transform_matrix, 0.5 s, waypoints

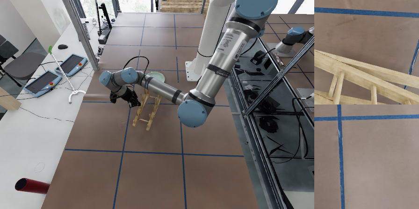R 422 -882 187, -6 -2 -100, -2 -100 3, 88. L 513 518 172, -47 -7 -88, 6 -100 5, 9. Camera 369 1106 1013, 2 -57 -82, -100 -3 0
right matrix: 0.998 -0.022 -0.062 0.422 -0.024 -0.999 -0.024 -0.882 -0.061 0.026 -0.998 0.187; gripper: 0.088
left matrix: 0.878 0.059 -0.474 0.513 0.028 -0.997 -0.072 0.518 -0.477 0.050 -0.877 0.172; gripper: 0.009

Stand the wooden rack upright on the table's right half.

left matrix: 0.835 0.348 -0.425 0.497 0.285 -0.936 -0.207 0.385 -0.470 0.052 -0.881 0.176; gripper: 0.000
